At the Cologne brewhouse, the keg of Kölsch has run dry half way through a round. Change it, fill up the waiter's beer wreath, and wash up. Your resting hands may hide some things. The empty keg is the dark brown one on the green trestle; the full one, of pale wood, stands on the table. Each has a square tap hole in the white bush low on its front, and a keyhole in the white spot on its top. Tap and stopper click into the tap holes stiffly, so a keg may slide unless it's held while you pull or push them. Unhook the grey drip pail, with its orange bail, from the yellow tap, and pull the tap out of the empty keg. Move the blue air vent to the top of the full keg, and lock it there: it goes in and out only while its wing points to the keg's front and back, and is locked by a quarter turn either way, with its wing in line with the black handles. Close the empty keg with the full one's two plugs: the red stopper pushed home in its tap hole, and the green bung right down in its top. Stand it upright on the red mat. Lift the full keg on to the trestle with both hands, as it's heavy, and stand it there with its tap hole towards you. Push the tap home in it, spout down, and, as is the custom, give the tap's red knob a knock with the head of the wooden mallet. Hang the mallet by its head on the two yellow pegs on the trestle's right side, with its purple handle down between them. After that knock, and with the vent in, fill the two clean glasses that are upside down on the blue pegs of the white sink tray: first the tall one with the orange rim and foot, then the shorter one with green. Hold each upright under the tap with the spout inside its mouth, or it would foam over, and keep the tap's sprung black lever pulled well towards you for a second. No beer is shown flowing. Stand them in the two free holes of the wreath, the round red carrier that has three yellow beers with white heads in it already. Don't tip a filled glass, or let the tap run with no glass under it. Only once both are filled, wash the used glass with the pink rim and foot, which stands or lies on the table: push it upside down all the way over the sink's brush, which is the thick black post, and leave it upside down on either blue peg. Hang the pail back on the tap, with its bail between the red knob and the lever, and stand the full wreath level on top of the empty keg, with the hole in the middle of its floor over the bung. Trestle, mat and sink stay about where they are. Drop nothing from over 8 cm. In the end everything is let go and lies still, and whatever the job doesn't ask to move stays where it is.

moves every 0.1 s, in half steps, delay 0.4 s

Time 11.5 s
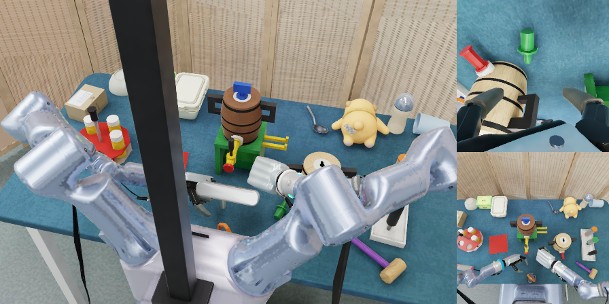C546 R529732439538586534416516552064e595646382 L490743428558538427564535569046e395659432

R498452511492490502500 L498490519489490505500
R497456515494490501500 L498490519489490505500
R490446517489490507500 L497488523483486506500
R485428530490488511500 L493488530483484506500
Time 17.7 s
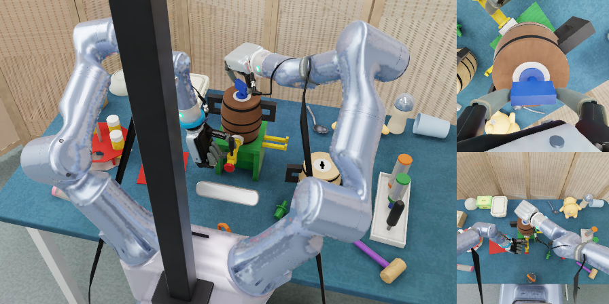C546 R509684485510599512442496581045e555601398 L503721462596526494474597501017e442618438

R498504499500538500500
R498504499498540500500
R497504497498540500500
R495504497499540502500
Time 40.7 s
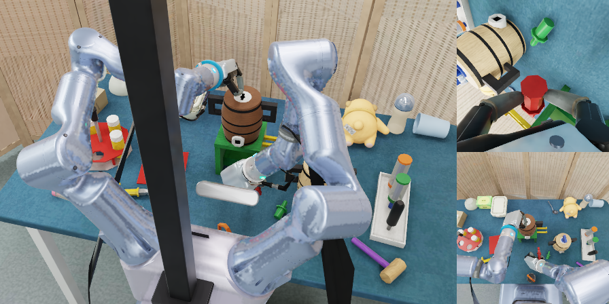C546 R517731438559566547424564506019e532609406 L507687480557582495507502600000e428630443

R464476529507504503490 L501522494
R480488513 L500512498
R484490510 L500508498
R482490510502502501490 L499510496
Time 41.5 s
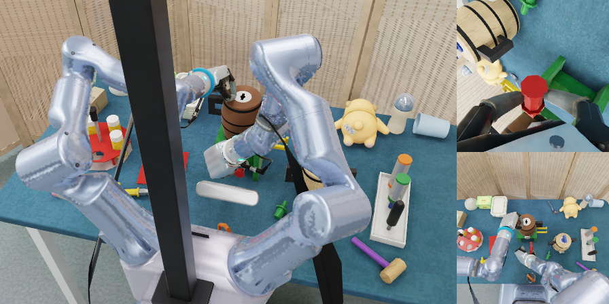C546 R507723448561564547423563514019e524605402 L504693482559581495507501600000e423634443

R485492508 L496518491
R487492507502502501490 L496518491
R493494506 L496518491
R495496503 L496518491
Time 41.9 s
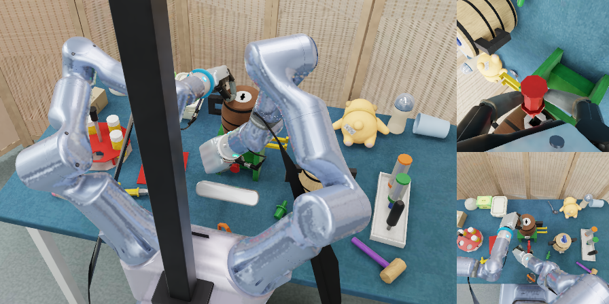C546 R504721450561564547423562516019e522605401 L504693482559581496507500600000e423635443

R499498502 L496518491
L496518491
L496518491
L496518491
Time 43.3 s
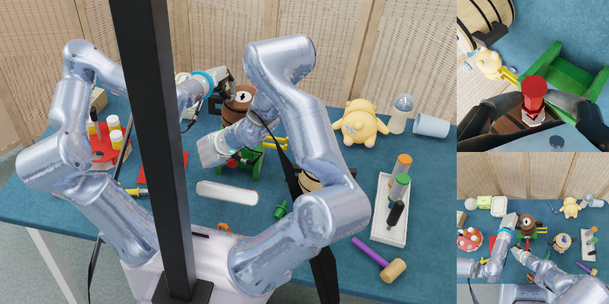C546 R503720453562563547423562517019e522605401 L504693482561580498506497600000e423636443

R501494520 L490532484491502506500
R499494515 L490532484491500506500
R499496515 L490532484491500506500
R500496516 L490532482491500506500
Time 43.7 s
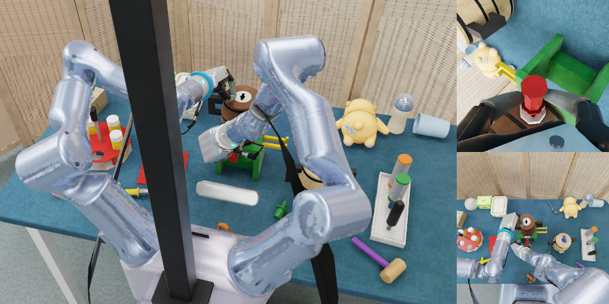C546 R504720458562563547423562517019e527606403 L504693482561579499506497600000e423637443

R501496520 L490532484491500506500
R499496515 L490532484491500506500
R499496515 L492532483491500506500
R500496518 L492532483491502506500
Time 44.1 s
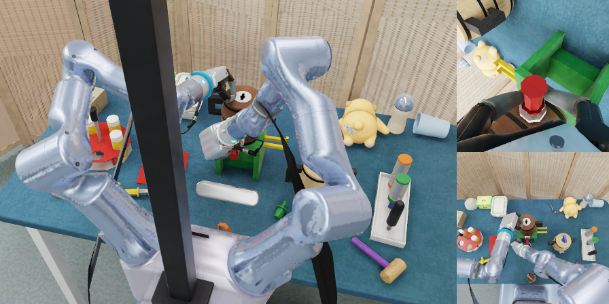C546 R504720460562564546423562517019e529607404 L504693482561579499506497600000e423637443

R500496516 L492532483491502506500
R499496513 L490532484491500506500
R499496513 L491532481491500506500
R499496513 L491532481491502506500
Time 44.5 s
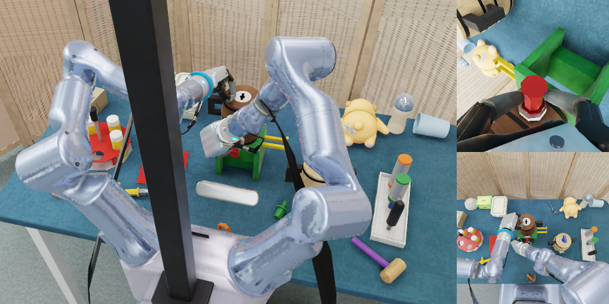C546 R505720462562564546423562517019e531608405 L504693482561579499506496600000e423637444

R499496513 L491532481491502506500
R498496511 L491532481491502506500
R498496511 L491532481491502506500
R499496513 L491532481491502506500
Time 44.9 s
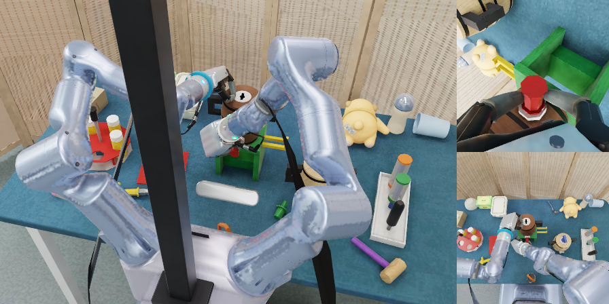C546 R505720462562564546423562516019e532608406 L504693482561579499506496600000e423637444

R499496513 L491532481491502506500
R499498504502500500490 L491532481491502506500
R501500498 L491532481491502506500
R501500498500500500527 L491532481491502506500
R500500500500500500527 L491532481491502506500
R500500500500500500515 L499512494491502506500
R498498500500500500505 L503490505491502506500
R482480486 L503468503493500504500
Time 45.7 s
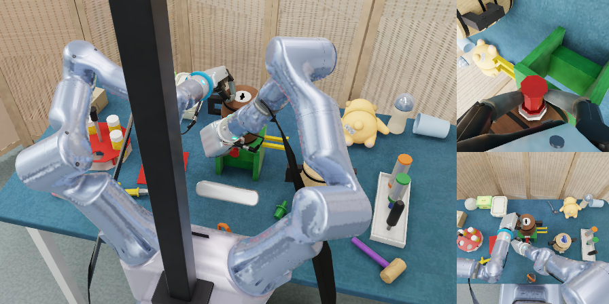C546 R505720462562564546423562517019e531608405 L504693482561579499506496600000e423637443

R464464471 L502450501
R469470456500498508500 L488450503489490490540
R487488446499500515500 L470466503479480482540
R512510440500502518500 L458480504475476481540
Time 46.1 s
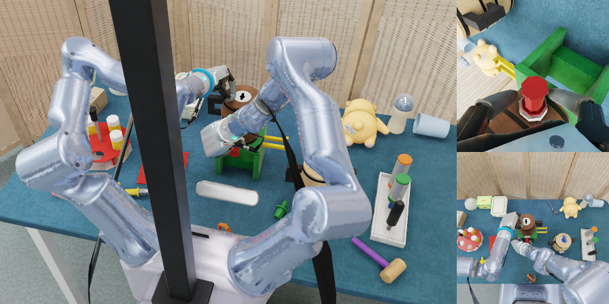C546 R504720462562564546424562517033e531607405 L504693482558581495507501600000e422634443

R518522444503500522500 L458484504473476482540
R529534450506504523500 L462486503473476482532
R534542453509504522500 L462488503475474481516
R537550458511506522500 L464492503475476479506
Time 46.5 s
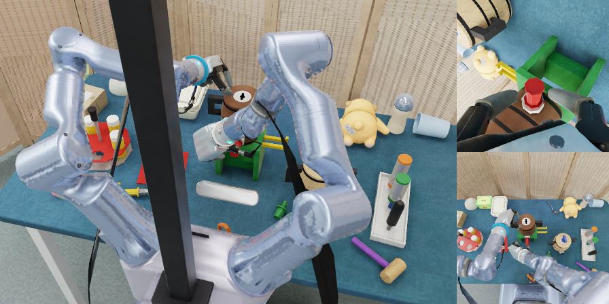C546 R500716453557568546419557516033e528603401 L500685483564576493498511599035e418628442

R540554462511506520500 L464496504475476479500
R540556470515508519500 L466500504475476479500
R541558472516510517500 L469502501475478479500
R541558474516510517500 L472504503475478479500
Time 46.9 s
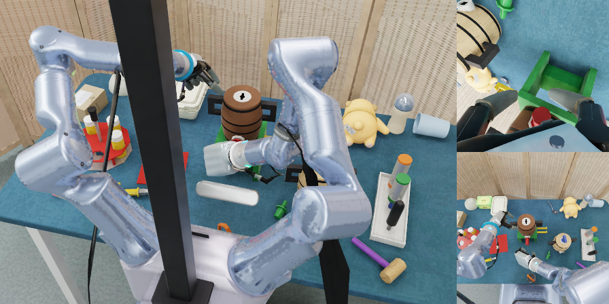C546 R505722444547573550412543520033e534611407 L492683483575566492484530594067e411627440

R542556476516510517500 L472506503475476479500
R542556476518512514500 L476510502474476477500
R542556476520514514500 L476512502474478477500
R541554472520516514500 L480514501474478477500
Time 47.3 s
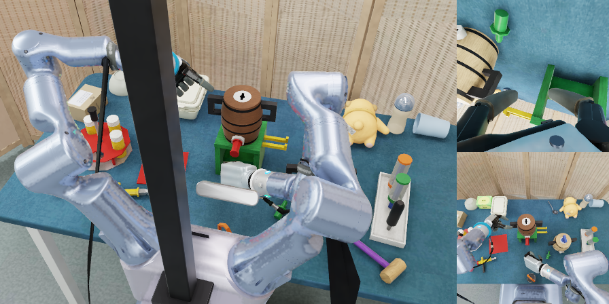C546 R514733439541571557409529529033e544635414 L485683483585553494475549583067e403628438

R540552470520516514500 L482516500474478477500
R537550465518516514500 L486518501474478477500
R538548462518518514500 L486520503474478477500
R521528475511510510500 L490522500474480477500
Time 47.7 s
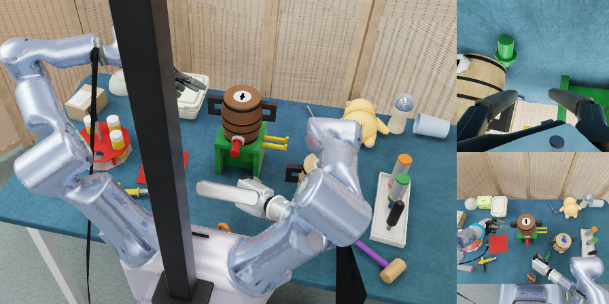C546 R523744435540567563410515540033e556661409 L480686484592539500471567568067e397631435

R503510487503504503500e520518473 L492524500474478477500
R498498499e520500489 L496524501474478477500
L500524502474480477500
L503526503474478475500
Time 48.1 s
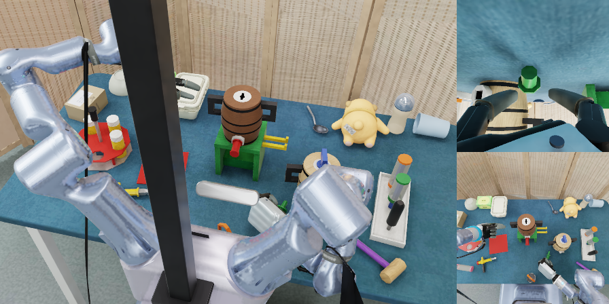C546 R531753430541562567414502551033e563680396 L476690484596526509473582550067e393636433

L505526503474478475500
L508526500475480479500
Re519498491 L511522502479484480500
Re520498489 L511516502484488485500
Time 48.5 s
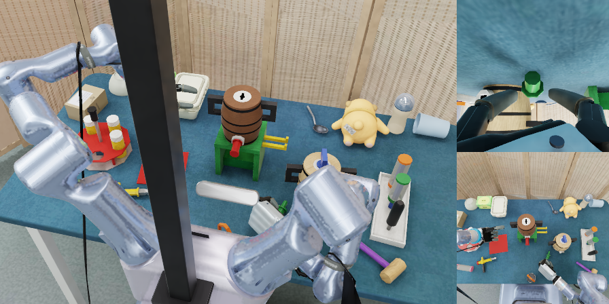C546 R531753429541562567415501552033e565682393 L475695484597514520480593530067e390642432

L507512504487488489500
L511510504489490488500
L511510502489492488500
L509510502487492491500
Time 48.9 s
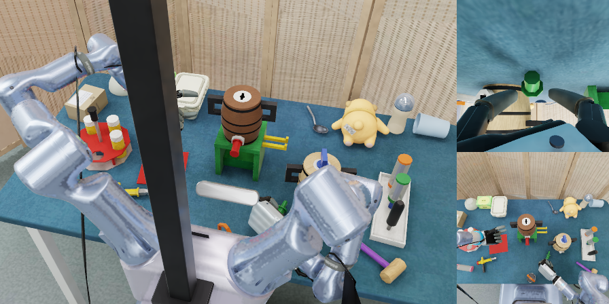C546 R531753429541562567415501552033e566681393 L476700484595505531491599512067e390649431

L509508504489492490500
Re514498490 L507504503495494495500
Re515498492 L504500501
hold
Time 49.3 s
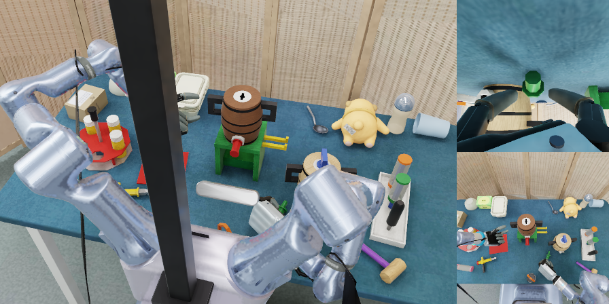C546 R531753429541562567415501552033e567681392 L478703485593501537497600503067e391653431

hold
hold
R507510513
R512520526
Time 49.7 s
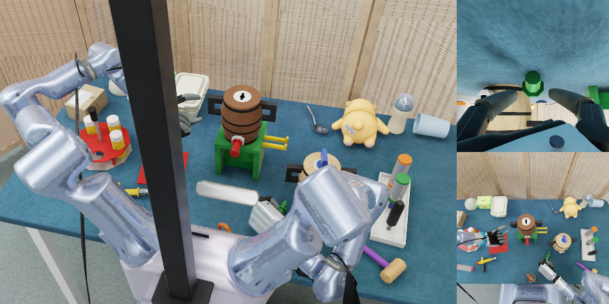C546 R531753429541562567415501552033e569681391 L479704485591500540500600499067e391654431

R518526533
R518526531
R511520520
R507512511e511504487
R501506504500500500473e513502487
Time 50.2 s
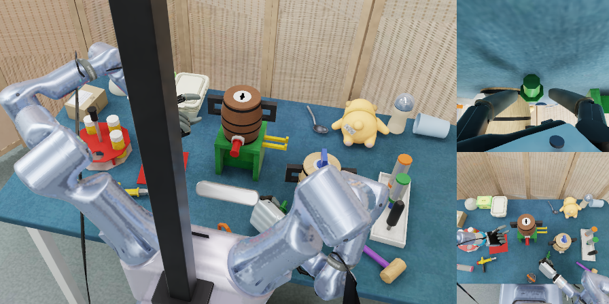C546 R533756432541562567415500552033e569681391 L479704485591500540500600500067e391654431

R503502503500500500473
R503500503502500500487
hold
R500472500499500502500
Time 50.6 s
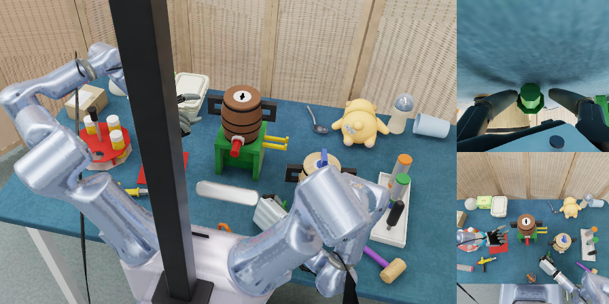C546 R534759435541562567415501552030e569682390 L479704485591500541500600500067e391654431

R498444499497500505500
R501414504489500515506
R500404502479500525500
R500396510478500528500
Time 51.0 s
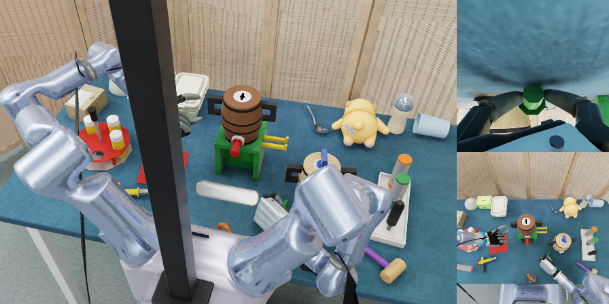C546 R535759435541562567415501552019e571680390 L479704485591500541500600500067e391654431

R501398514478500528500
R500400516477500526500
R500400518477500526500
R498400525479502525500
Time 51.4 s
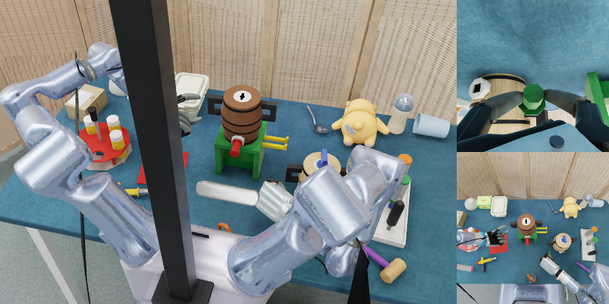C546 R533743435531575559415495552019e575665397 L479704485591500540500600500067e391654431

R499402529479504524500
R496406534479504524500e492372473
R497408538479504524500e489380462
R494408543479504524500
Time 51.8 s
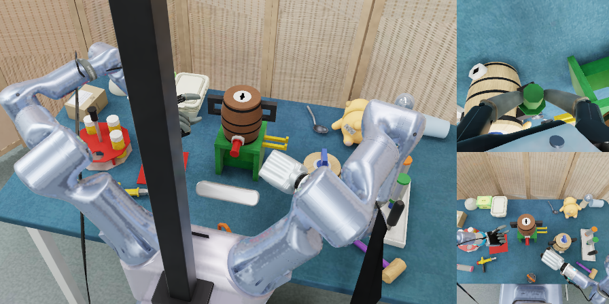C546 R532723437513589543418485555019e578640402 L479704485591500540500600500067e391654431

R493410547481504523500
R492416551480506521500
R490424554480508521500
R487430557480508521500
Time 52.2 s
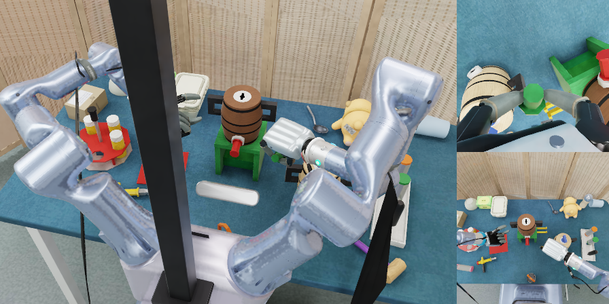C546 R530705443494597524424480562019e575616397 L479704485591500540500600500068e391654431

R485436557478508522500
R483444558478508520500
R481452558478508520500
R477462559476508520500
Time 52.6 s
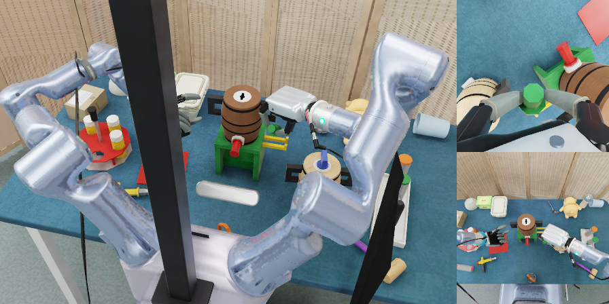C546 R527689452476597508433478570019e570602392 L479704485591500540500600500068e391654431

R475472557474508521500
R473484558474508519500
R470492556474508519500
R469504551475506516500
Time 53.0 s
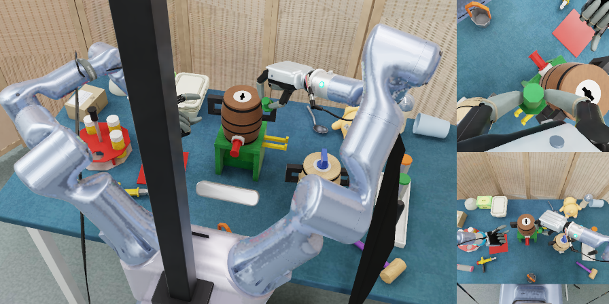C546 R523678463458591492442480579019e566599392 L479704485591500540500600500068e391654431

R475514543479506513500
R481516533484506510500
R486516526487504507500
R489516521489502507500
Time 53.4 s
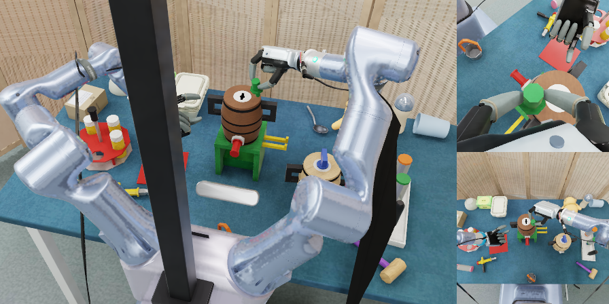C546 R516673475442579478451488586019e561603398 L479704485591500540500600500068e391654431

R492516516491502504500
R493514512493502504500
R495512512495502503500
R496512511493502504500
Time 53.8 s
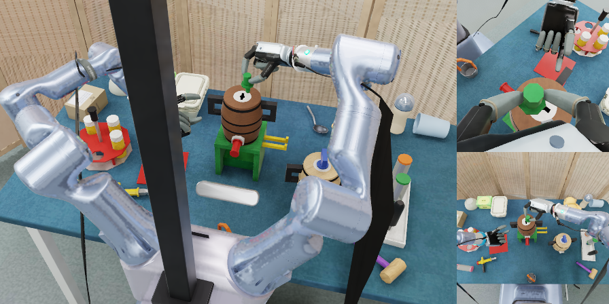C546 R512675481435570472455494589019e557608403 L479704485591500540500600500068e391654431

R495510512492502502500
R496510509494502501500
R499508506
R501506504
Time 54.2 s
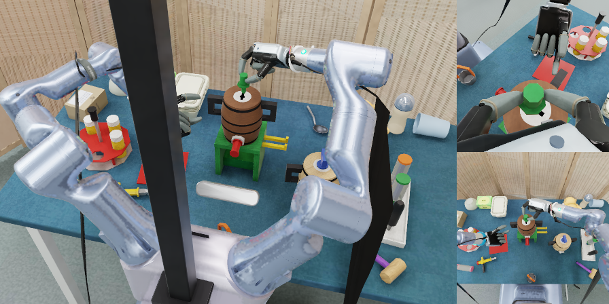C546 R510677484432566469457497590019e556612406 L479704485591500540500600500068e391654431

R502504501
R504504501
R504502501
R504502501
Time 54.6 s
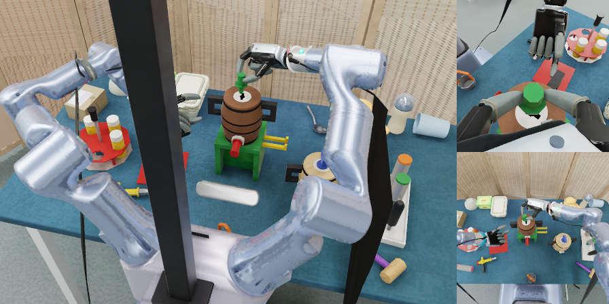C546 R509678485430564468457500591019e555614407 L479704485591500540500600500068e391654431

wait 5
R502514500502500500500
R504530501504500499500
R500536500 L514500507
R495536497 L528500514500502500500
R497542497 L537500516
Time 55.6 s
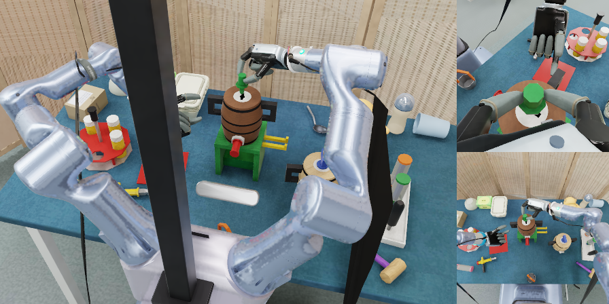C546 R509678485431565468458499591019e555615407 L479704485591500540500600500068e391654431

R500536500 L537502516500504500500
R498520499 L527502510
R495508497 L515502505
R497508497500500500527 L506502501500500500487
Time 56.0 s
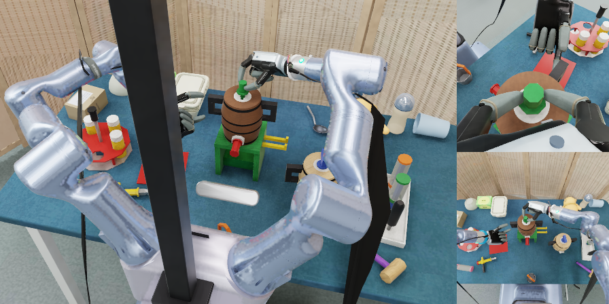C546 R510685485431565469458498591019e556618409 L482703487592500540500600500068e394654432

R497510497498500500527 L502502501500500500487
R497508497498500500514 L500502500500500500487
R498502499500498500505 L500502500498500500492
hold
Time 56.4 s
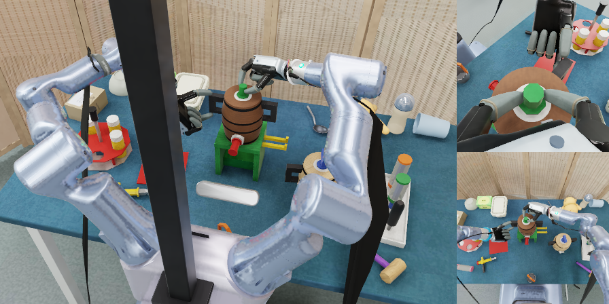C546 R510687486430565470458497591020e557621409 L487703489592499539501600500068e398654435

hold
hold
R520482508 L500502500500500502489
R541464517 L500502500500500502489
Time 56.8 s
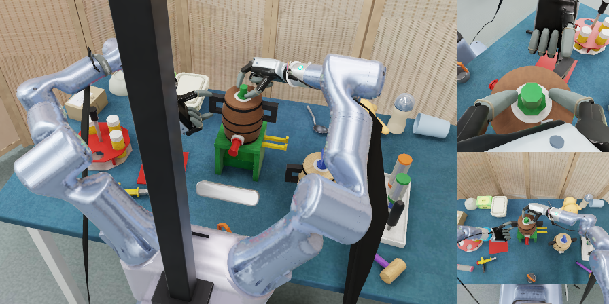C546 R510689485431565469458498591033e557621410 L487703489592499539501600500059e399654435

R562468510503506495500 L500486500500500500489
R569478496504512491500 L500470498
R570492483502518489500 L474470486
R571498479502520489500 L453474474500502498490
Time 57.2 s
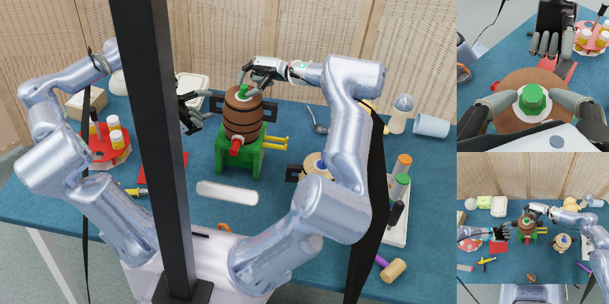C546 R510688486430564468457499590033e557622410 L487703489592499539501600500059e399654435

R564502475500520490500 L438486472
R565504472499522488500 L434488475498500499490
R565506470499522488500 L440484471497502495490
R563506471498522490500 L438486474
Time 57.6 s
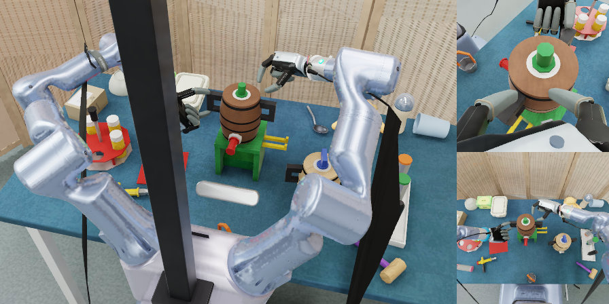C546 R525684485432569475465499594033e561615405 L484700487593501538500600499059e396652434

R560510467495522489500 L438490474
R557514464495522487500 L438490472
R555516464495522487500 L438492472497498497490
R553520463493522487500 L436494474497496497490
